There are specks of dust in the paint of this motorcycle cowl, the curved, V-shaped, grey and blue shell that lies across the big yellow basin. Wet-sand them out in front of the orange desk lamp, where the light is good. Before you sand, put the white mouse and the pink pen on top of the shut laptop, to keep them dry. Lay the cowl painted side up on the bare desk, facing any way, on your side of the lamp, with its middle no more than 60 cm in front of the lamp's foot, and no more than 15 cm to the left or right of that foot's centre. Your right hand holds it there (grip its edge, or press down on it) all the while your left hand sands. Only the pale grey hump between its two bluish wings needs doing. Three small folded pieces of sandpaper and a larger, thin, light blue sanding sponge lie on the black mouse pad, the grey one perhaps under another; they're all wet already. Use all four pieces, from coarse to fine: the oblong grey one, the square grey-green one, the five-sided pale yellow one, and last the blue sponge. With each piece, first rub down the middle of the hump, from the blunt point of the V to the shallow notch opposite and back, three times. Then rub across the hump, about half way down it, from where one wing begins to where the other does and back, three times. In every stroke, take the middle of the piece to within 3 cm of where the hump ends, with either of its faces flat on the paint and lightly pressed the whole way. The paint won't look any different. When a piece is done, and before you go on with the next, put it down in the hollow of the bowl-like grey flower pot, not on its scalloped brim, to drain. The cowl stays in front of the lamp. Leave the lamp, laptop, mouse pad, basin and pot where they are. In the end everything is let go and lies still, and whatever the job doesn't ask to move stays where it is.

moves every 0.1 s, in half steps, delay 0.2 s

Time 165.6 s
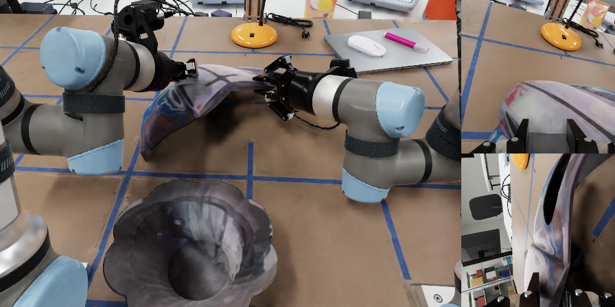C547 R517599390439534571513593466022 L480596395534556576593469482039

R502504498 L519502506498500502490
R502504498 L521500508498500504490
R502504500 L525500510
R502504498 L525500512496500504490
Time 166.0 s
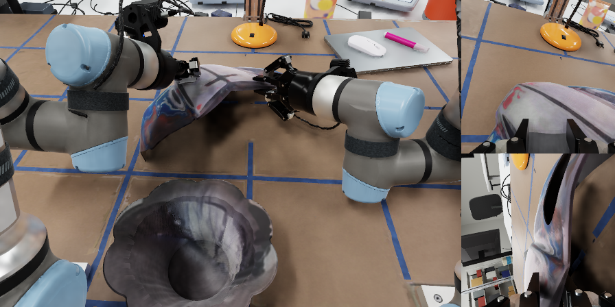C547 R517599390439534571513593466022 L481596396533557576594470482039

R502504498 L523500510496500504490
R502504498 L525500512497500506490
R502504498 L525500512495500506490
R502504498 L521500510495500506490
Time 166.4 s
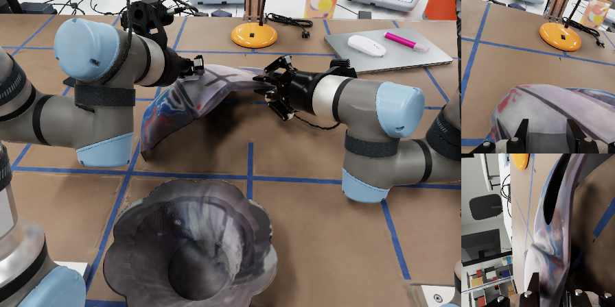C547 R517599390439534571513593466022 L483596397532558575594471482039

R502504500 L519500508494500504490
R502504500 L519500508495500506490
R502504500 L519498508495500506490
R502504498 L519498510495498508490
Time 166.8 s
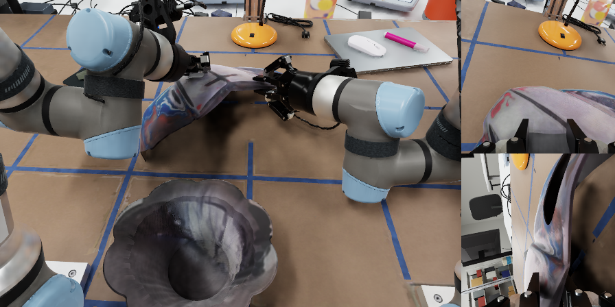C547 R517599390439534571513593466022 L485595399530560574595474483039

R502504498 L521498510493498509490
R502504498 L521498510491498511490
R502504498 L521498512491498513490
R502504498 L521498510491498513490
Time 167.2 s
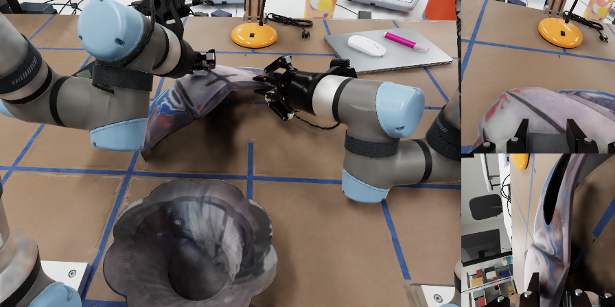C547 R517599390439534571513593466022 L487595400528563573596476484039

R502504498 L519498510489498513490
R502504498 L519500510489498515490
R502504498 L519500510489498515490
R502504498 L519502510489498515490
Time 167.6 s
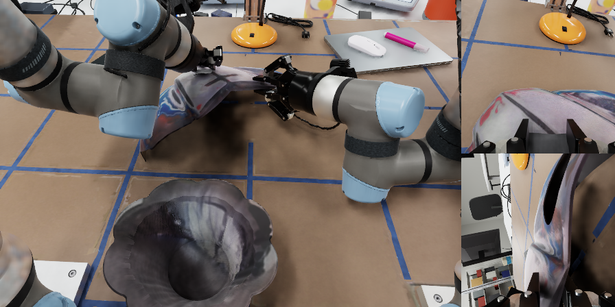C547 R517599390439534571513593466022 L490595401523567571597481486039

R502504498 L519502510489498515490
R502504500 L519502510489498515490
R502504500 L519504510489498515490
R502504498 L517504511489498515490
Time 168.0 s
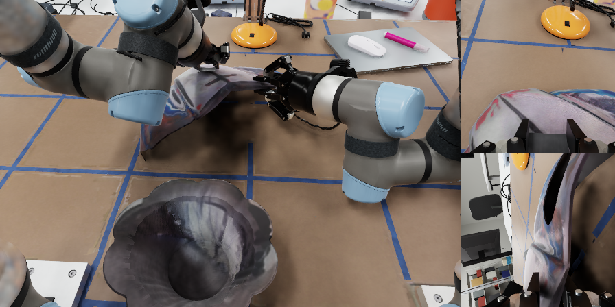C547 R517599390439534571513593466022 L492595403518571568598486488039

R502504498 L519506510487498515490
R502504498 L519508510487498515490
R502504498 L521508512487498517490
R502504498 L521510512487498517490
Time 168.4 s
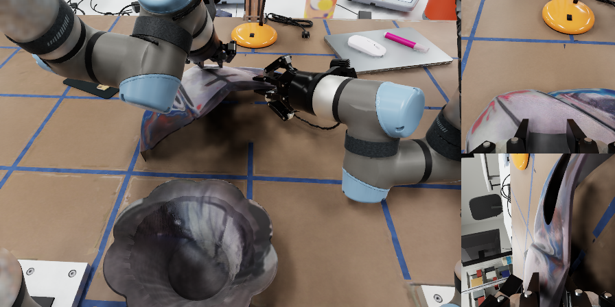C547 R517599390439534571513593466022 L494595404513575565599492489039

R502504498 L523512514487498517490
R502504500 L523512516487496517490
R502504500 L523512516487496517490
R502504498 L519510512489498513490
